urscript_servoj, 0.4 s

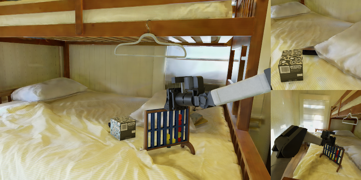R joints -9 119 91 16 11 0, 605 -132 233, 92 -35 -20, -35 -94 3, 46. Camera 106 600 482, 70 -69 -19, -70 -72 3
servoj([-0.1622, 2.0708, 1.5912, 0.2754, 0.1954, 0.0066])
rq_move(98)

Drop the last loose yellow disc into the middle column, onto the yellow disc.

servoj([-0.1340, 1.8102, 1.3942, 0.2214, 0.2282, 0.0219])
rq_move(0)
